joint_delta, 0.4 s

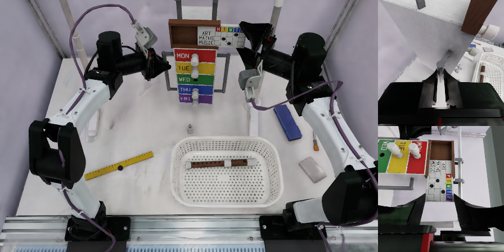R joints 9 79 72 7 -50 -93, 408 -132 414, 51 86 -1, -2 2 100, 76. L joints -12 99 81 2 48 13, 456 84 275, 47 -86 -20, -88 -48 0, 13. Camera -175 0 944, 51 2 -86, 0 -100 -2

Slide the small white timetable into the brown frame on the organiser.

R538518514514539503459 L500500500500501499487
